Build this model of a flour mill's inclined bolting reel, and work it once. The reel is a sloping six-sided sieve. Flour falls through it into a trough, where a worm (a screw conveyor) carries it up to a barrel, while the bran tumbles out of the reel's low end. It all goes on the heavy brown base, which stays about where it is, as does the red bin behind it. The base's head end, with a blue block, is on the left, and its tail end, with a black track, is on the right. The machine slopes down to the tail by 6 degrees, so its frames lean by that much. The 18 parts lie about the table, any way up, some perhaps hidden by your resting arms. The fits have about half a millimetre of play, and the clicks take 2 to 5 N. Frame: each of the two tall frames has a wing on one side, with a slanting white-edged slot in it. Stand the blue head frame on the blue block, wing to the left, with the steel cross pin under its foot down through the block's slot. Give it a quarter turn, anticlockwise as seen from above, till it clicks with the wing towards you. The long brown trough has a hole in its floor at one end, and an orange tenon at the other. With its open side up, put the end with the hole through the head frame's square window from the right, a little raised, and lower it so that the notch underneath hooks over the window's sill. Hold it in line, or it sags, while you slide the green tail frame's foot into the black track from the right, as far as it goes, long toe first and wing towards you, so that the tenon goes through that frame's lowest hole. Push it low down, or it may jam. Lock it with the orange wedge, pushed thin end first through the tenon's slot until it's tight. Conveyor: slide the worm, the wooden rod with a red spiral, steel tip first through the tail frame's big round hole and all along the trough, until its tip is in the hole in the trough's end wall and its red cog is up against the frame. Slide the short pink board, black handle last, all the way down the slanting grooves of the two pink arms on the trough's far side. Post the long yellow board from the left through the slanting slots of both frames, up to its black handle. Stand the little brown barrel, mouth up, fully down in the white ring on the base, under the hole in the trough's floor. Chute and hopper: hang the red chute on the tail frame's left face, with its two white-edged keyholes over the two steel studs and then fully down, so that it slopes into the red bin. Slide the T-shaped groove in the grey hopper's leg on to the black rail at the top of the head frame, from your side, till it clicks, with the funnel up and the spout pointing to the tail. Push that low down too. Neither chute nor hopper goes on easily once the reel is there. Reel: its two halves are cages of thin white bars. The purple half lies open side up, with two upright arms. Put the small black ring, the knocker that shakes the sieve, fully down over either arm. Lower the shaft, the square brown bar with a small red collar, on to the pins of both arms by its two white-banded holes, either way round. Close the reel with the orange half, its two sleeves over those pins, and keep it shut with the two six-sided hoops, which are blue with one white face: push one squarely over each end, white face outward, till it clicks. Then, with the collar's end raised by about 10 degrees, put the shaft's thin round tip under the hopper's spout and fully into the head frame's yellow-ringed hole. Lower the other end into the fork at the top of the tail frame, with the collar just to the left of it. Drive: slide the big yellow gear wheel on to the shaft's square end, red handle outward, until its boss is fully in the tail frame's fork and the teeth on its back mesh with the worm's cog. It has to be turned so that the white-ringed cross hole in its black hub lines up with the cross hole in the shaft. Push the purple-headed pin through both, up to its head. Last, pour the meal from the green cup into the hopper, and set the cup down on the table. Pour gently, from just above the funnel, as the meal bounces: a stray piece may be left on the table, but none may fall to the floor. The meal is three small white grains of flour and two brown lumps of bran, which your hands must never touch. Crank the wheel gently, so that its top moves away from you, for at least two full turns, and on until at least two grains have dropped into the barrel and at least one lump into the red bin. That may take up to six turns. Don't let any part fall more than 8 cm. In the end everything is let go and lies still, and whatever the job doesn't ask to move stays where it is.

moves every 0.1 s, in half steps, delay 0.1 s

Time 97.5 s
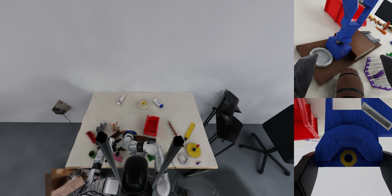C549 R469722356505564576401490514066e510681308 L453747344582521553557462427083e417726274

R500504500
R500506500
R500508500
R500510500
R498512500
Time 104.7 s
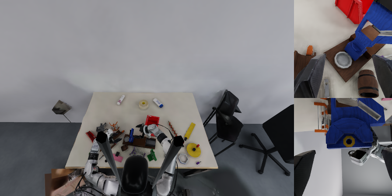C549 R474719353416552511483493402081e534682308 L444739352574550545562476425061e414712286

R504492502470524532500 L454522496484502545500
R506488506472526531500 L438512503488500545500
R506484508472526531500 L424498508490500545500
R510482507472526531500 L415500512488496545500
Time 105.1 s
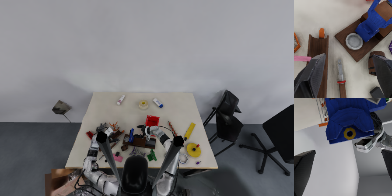C549 R476717355410539518470474408081e538684307 L435739353560570540564488424061e414707290

R512482509472526531500 L415512512484494545500
R514482509473524529500 L438548509480494541500
R514482509475524527500 L464576506478496537500
R512484507481518521500 L480576501479498529500
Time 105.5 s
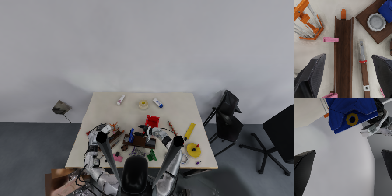C549 R479713357408527528462457418081e542686306 L426745355542585532567495426061e417703295

R516484509479520523500 L484540503489498519500
R521482511475522527500 L486514501497498510500
R531478514471526529500 L490502501
R531476512471528529500 L494500502
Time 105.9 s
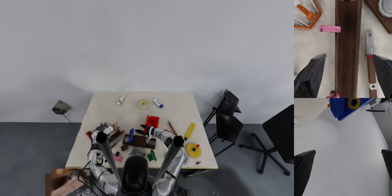C549 R483710360410519538458442430081e546686304 L425750355535589529567497426061e420705298

R537476512471528529500 L492500500
R539476512471528529500 L492500500
R543476512471526529500
R547476510471526529500
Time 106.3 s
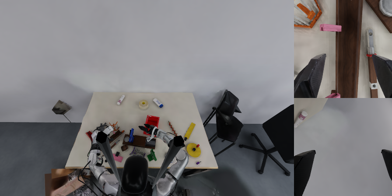C549 R491706363416512552457427448081e551686300 L424750355535589528567497426061e420705298

R550476505469526528500
R554476503467526528500
R556478497467524528500
R556476493467524528500
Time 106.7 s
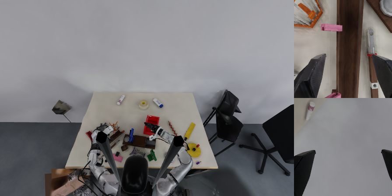C549 R502701365424510565461413468081e556685295 L424750356534589529568498426061e420705298

R553478485465522528500
R551480481463520528500e528500459
R545480476463516528500e526500459
R541480472465514530500
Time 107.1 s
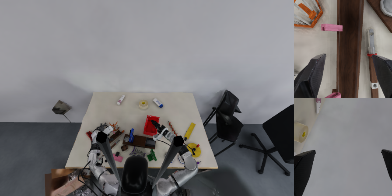C549 R513698363434515573471405493081e561683288 L424750356534589529568498426061e420705298

R535486470465512530500
R532498468461510530500
R526508469459508530500
R525512471459508530500
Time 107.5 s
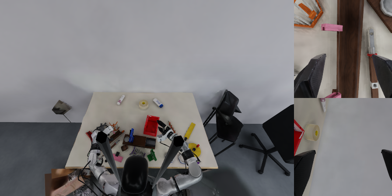C549 R521696359438520576486402514081e564682281 L424750356534589529568498426061e420705298

R521520471462508532500
R521528473460508532500
R519536475459508530500
R517536477459508530500
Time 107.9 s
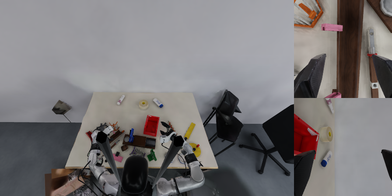C549 R526699355439526575504407535081e565682276 L424750356534589529568498426061e420705298

R517538475462508532500
R519540475462510532500
R519542473460508532500
R517544473460508532500
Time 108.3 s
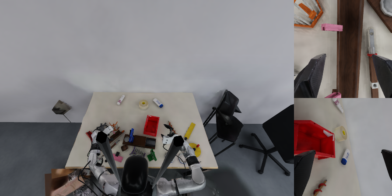C549 R530705351439532572521418554081e566682274 L424750356534589529568498426061e420705298

R518544469460508532500
R520542469462508532500
R518538467463508530500
R514534469469506528500
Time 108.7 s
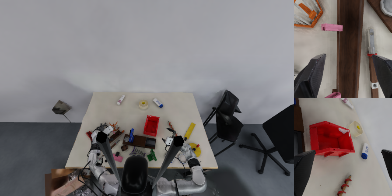C549 R533712346436537568536437569081e566682271 L424750356534589529568498426061e420705298

R517530473473506523500
R507520482483502515500
R509516486487504513500
R509516486489504511500
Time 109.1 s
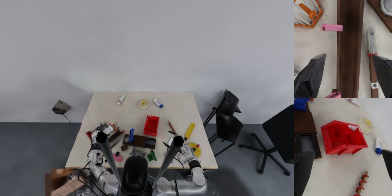C549 R535715343434538565543448574081e566682270 L424750356534589529568498426061e420705298

R511518483487504513500
R509516484487504513500
R511516485487504513500
R511516485487504513500
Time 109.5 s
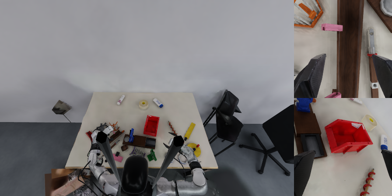C549 R536717341433538564547456576081e566682269 L424750356534589529568498426061e420705298

R509514488489504511500
R506510492492502506500
R504508494496502504500
R504508496
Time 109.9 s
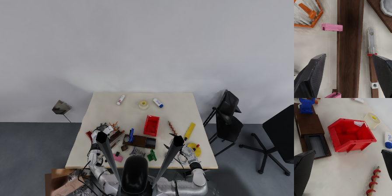C549 R537717340432538563549460578081e566682269 L424750356534589529568498426061e420705298

R502508496
R502508496
R502506498
hold
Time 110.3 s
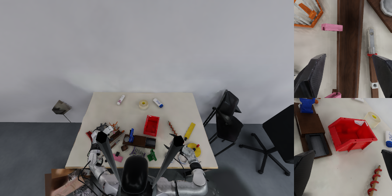C549 R537718339432538563550461578081e566683269 L424750356534589529568498426061e420705298

hold
hold
hold
R509510482489504511500
R518522465477508521500 L500502500
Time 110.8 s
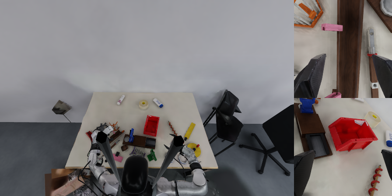C549 R537719339432538563551463578081e567683268 L424750356534589529568498426061e420705298

R526526455471510529500
R524522461475508529500
R522514469481506523500
R523510475487506519500
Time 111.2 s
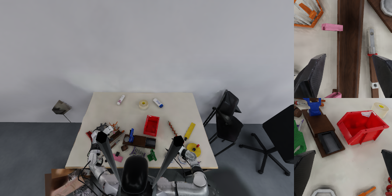C549 R541723331429536560559485579081e567682266 L424750356534589529568498426061e420705298

R521508479491506514500
R519508481493506510500
R515506485492506508500
R515508485492504508500
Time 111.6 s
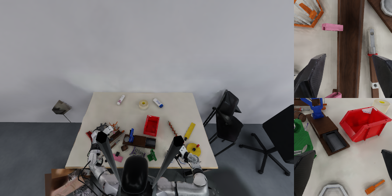C549 R544724328428533561563494578081e567682266 L424750356534589529568498426061e420705298

R513508485492504508500
R515508485492504506500
R511508487494504506500
R510506491
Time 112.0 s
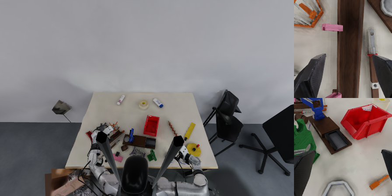C549 R545725326427532561564500577081e567682265 L424750356534589529568498426061e420705298

R506504496
R502504498
R502504496
R502504496
R502502498
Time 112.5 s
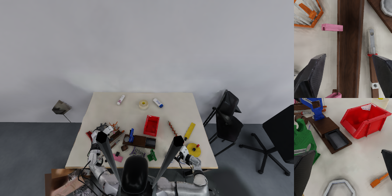C549 R546725326428532562565500576081e567682265 L424750356534589529568498426061e420705298

hold
hold
L508516506500500498500
L517532511
L519542513
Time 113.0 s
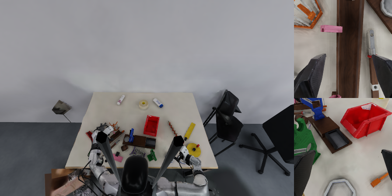C549 R546725326428532562565501576081e567682265 L426753357536589529567497426061e421706299

L511540511
L507532510
L504526508
L500512506
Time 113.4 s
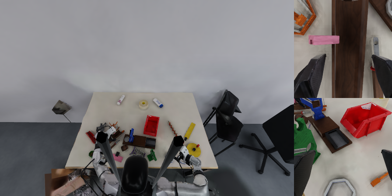C549 R546726326428532562565501576081e567682265 L428759358536589528568496427061e424709301

L500502504
L498496502502500500460
L500496502502500500460
L500498502502500500460
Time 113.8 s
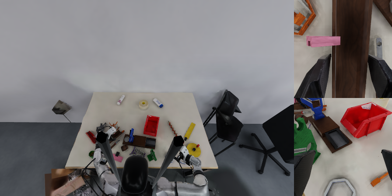C549 R546726326428532561565501576081e567682265 L428760358535589529568497427037e425709302

L498498502500500500463
L498498500500500500463
L500498500500500500463
L502488500
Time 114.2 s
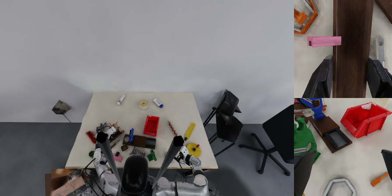C549 R546726326428532561565501576081e567682265 L428759359535589530568498427037e425709302

L500480500
L498468500
L502460502
L502470502
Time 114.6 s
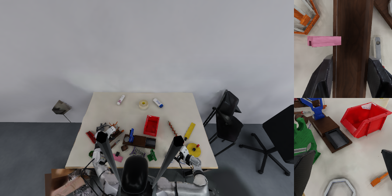C549 R546726326428532561565501576081e567682265 L427755359534589529568498427037e424708301

L504486500
L504494500
L502496502
hold
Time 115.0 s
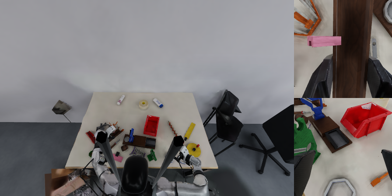C549 R546726326428532561565501576081e567682265 L427754359534589529568498427037e423707301

hold
L504496502
L504496502
L504498502
hold
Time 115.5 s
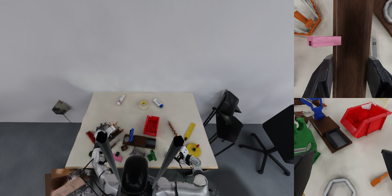C549 R546726326428532561565501576081e567682265 L427753359534589529568498427037e423706302

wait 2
L527466517504506496490
L552432533510512491490
L570412536512516491490
L568416531510516493490
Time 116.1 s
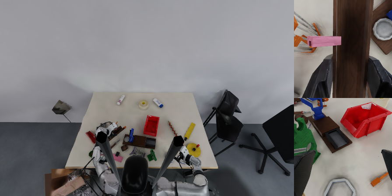C549 R546726326428532561565501576081e567682265 L436743364542585532563499422037e426703304

L571416522510518495490
L575414520510520495490
L575416512510522499490
L581418510512524499490
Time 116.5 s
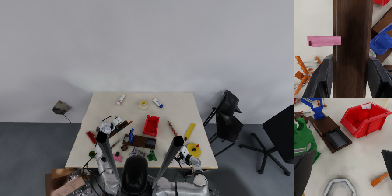C549 R546726326428532561565501576081e567682265 L451726369550580533553502415037e431696308

L582424502512524503490
L588426500514526503490
L582440494512526505490
L574454490512526505490
